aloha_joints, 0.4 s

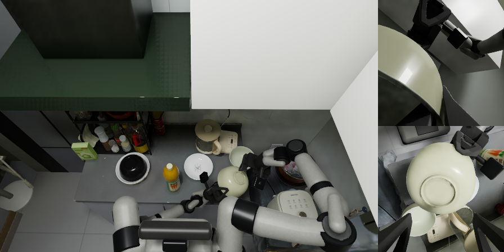R joints -41 107 -33 -123 -16 -68 -42, 292 -275 355, 0 36 -93, 24 91 35, 68. L joints 5 14 -58 -87 63 -13 -77, 247 -193 261, -7 -61 79, -70 59 40, 5. Camera -108 -43 1290, 56 2 -83, 1 -100 -2
[0.087, 0.246, -1.012, -1.511, 1.098, -0.225, -1.347, 0.06, -0.712, 1.869, -0.584, -2.146, -0.286, -1.179, -0.724, 0.76]

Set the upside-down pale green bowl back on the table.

[0.091, 0.252, -1.017, -1.539, 1.153, -0.175, -1.367, 0.00, -0.712, 1.867, -0.585, -2.146, -0.289, -1.179, -0.722, 0.77]
